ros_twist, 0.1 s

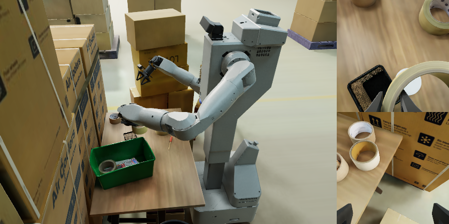R 526 -485 221, 70 31 -65, 41 -91 0, 79. L 575 41 201, -17 -56 -81, -96 29 0, 18. Camera 502 1334 1161, -9 -82 -56, -99 11 0

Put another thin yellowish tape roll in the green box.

right_twist: {linear: {x: 0.000, y: 0.000, z: 0.000}, angular: {x: 0.00, y: 0.00, z: 0.00}}
right_gripper: {position: 0.080}
left_twist: {linear: {x: 0.058, y: 0.137, z: -0.005}, angular: {x: 0.03, y: 0.00, z: -0.15}}
left_gripper: {position: 0.000}
